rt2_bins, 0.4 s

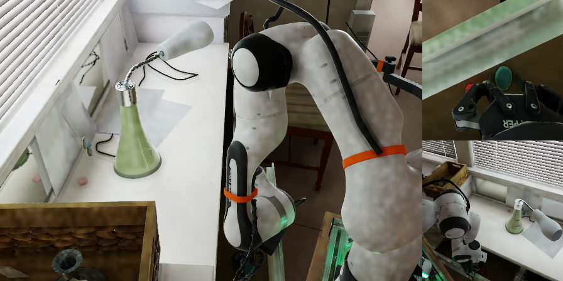R 291 -133 -217, -8 9 -99, 11 99 8, 60. Camera 117 539 785, 31 -72 -62, -92 -39 0

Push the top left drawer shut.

0 128 128 166 128 128 128 93
